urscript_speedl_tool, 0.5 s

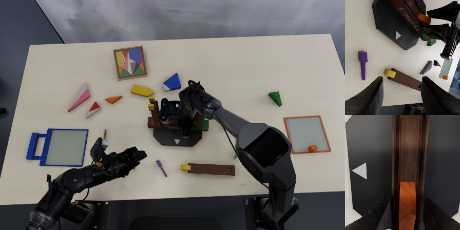R 34 832 310, -6 100 1, 5 -1 100, 33. L -113 740 152, 61 68 41, 57 -74 36, 37. Camera 907, -1 93 37, 100 1 0

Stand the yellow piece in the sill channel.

speedl(in_tool([0.011, 0.001, -0.049, -0.06, 0.03, -0.04]), a=5) # right
rq_move(167) # right
speedl(in_tool([0.066, 0.047, -0.018, 0.28, -0.03, -0.24]), a=5) # left
rq_move(157) # left
